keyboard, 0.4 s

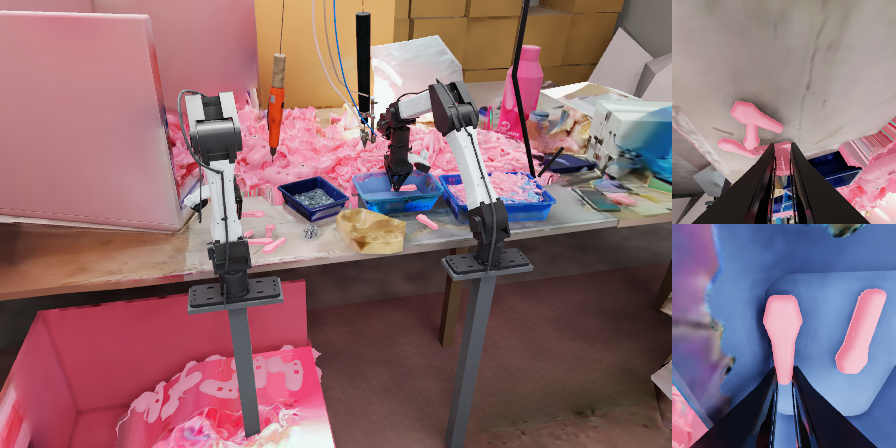R 191 698 1448, -2 100 2, 20 2 -98, 17. L -265 655 1185, 21 96 18, -27 -12 95, 17. Camera 727, 0 50 87, 100 0 0

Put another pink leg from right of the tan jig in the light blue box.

R> d1 f5 s1 x17 L> x17
